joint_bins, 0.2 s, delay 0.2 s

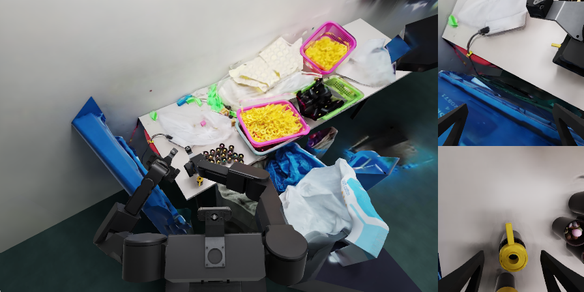R joints -56 -3 86 -60 -65 -34 59, 496 100 50, 24 14 -96, 50 -86 0, 64. L joints 22 -34 -26 111 22 -4 -82, 448 231 191, 58 1 -81, -49 -80 -36, 99. Camera -117 -4 1301, 52 -1 -86, -2 -100 1

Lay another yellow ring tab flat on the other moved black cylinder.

120 141 127 98 129 115 141 166 128 128 128 128 128 128 128 252
